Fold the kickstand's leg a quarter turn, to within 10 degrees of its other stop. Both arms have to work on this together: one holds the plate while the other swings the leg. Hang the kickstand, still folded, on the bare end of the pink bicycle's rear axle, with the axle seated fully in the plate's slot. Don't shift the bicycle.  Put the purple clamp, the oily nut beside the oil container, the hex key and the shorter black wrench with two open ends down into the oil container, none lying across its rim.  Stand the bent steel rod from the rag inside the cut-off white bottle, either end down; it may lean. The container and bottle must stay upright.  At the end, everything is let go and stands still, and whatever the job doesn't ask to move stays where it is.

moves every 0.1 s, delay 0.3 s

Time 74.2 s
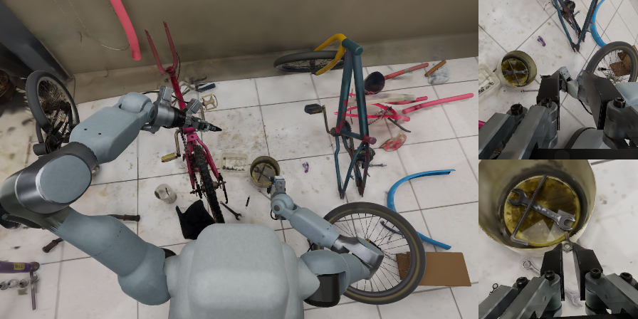C570 R545828341506585553600499491010e614746243 L480713357576564512558442443022e413613274

R503512521496507500490
R502525519494509500490
R500530523494510500490e474506530
R504519515496506499490e488498524
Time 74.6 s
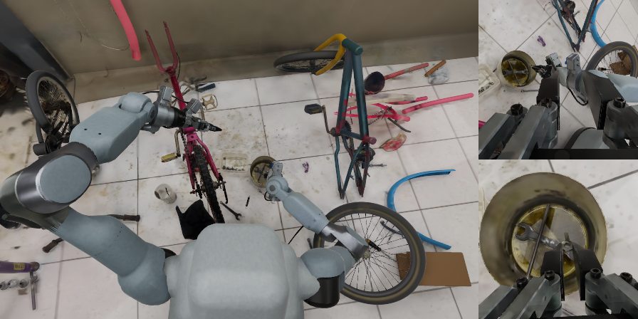C570 R545830352510588546598499481010e604751253 L480713357576564512558442443022e413613274

R505522511496505498490
R502528508495506499490
R501530507495506500490
R503524506496505500490
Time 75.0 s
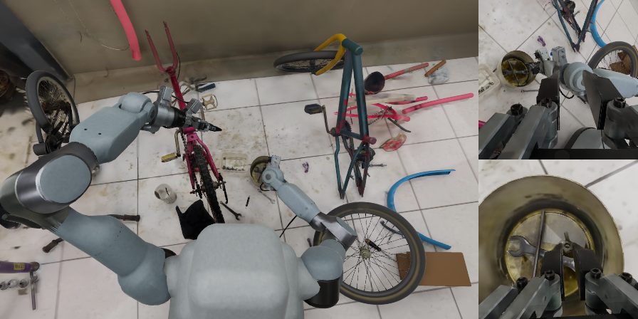C570 R545839359514591539596498471010e596753261 L480713357576564512558442443022e413613274

R504516504498504500490
R502513503
R502512502499502499490e496498509
R502511501e496497509
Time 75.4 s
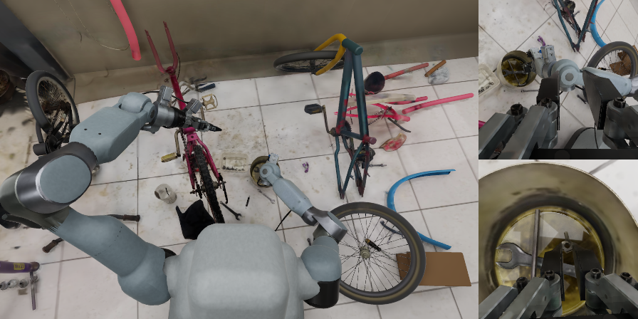C570 R545849362515593533593497464010e590754266 L480713357576564512558442443022e413613274

R501509502
R501509501
R502509500499501500490
R502508500
